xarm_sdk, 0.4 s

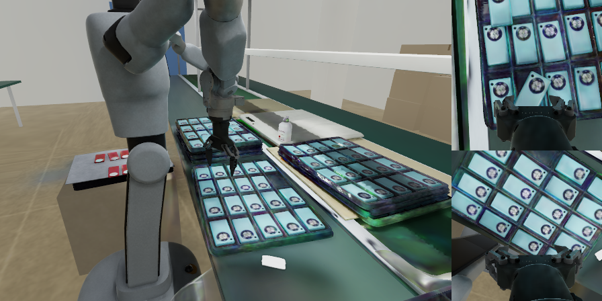R 225 -221 140, 0 0 -100, 48 -88 0, 102. L 413 619 98, -2 -17 -98, -100 9 0, 80. Camera 32 -954 523, 25 89 -38, 96 -28 0
right.set_servo_cartesian([224.6, -220.6, 140.0, -179.8, 0.2, 28.5])
right.set_gripper_position(848)
left.set_servo_cartesian([413.2, 619.3, 98.3, 179.8, -10.1, -95.3])
left.set_gripper_position(670)

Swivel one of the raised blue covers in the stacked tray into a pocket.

right.set_servo_cartesian([224.7, -220.7, 140.0, -179.8, 0.2, 28.5])
right.set_gripper_position(849)
left.set_servo_cartesian([412.4, 618.5, 89.1, 180.1, -10.1, -87.2])
left.set_gripper_position(668)
